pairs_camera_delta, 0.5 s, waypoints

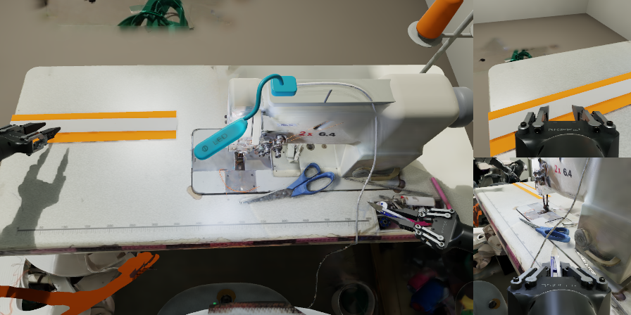R 339 125 720, -78 -23 59, 51 -77 38, 16. L -447 -74 787, 25 -40 88, 95 27 -15, 40. Camera 756, 5 -41 -91

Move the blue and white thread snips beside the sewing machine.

R: position x=-126 y=+5 z=-23 rotation rx=+0.6 ry=-3.7 rz=-9.2 grip=-15 | L: position x=+187 y=+19 z=-6 rotation rx=+6.0 ry=+20.2 rz=+28.7 grip=+8
